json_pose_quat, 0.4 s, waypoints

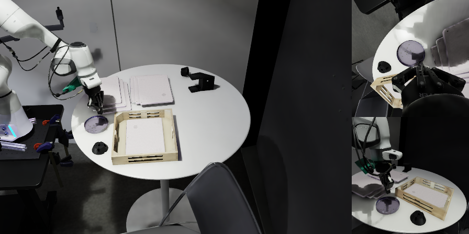R 464 -52 67, 13 -9 -99, 23 97 -5, 7. Camera 828 -1202 1006, 0 76 -65, 100 0 0
{"arm": {"position": [0.464, -0.052, 0.067], "rotation": [0.072, 0.115, 0.990, -0.035], "gripper": 0.007}}

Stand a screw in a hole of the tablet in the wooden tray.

{"arm": {"position": [0.449, -0.102, 0.060], "rotation": [-0.002, 0.023, 1.000, -0.003]}}
